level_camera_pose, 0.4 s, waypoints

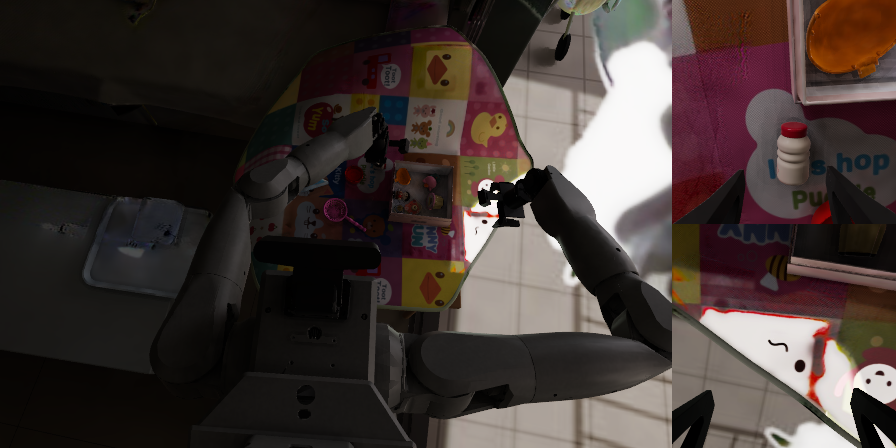R 474 1174 473, -26 97 -1, -2 0 100, 89. L 147 1269 710, 21 98 -3, -19 1 -98, 53. Camera 1322, 0 94 35, 100 0 0
R619793368474597499498500600089 L537817428521598497481501402053

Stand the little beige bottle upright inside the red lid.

R619793368475597499498500600090 L539824426520598497480501402051
